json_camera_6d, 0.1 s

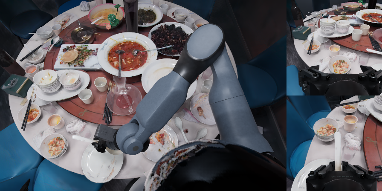R -226 209 726, -64 25 73, 21 -85 48, 16. L -452 296 563, -4 -43 90, 100 -3 3, 103. Camera 886, 0 -49 -87
{"right": {"position": [-0.226, 0.209, 0.726], "rotation": [-0.740, -0.460, -0.491, 0.214, -0.853, 0.476], "gripper": 0.016}, "left": {"position": [-0.452, 0.296, 0.563], "rotation": [-0.013, -0.903, -0.430, 0.999, -0.030, 0.034], "gripper": 0.103}}

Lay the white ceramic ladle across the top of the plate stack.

{"right": {"position": [-0.243, 0.263, 0.750], "rotation": [-0.751, -0.422, -0.508, 0.152, -0.859, 0.489], "gripper": 0.000}, "left": {"position": [-0.452, 0.296, 0.563], "rotation": [-0.013, -0.903, -0.430, 0.999, -0.030, 0.034], "gripper": 0.103}}
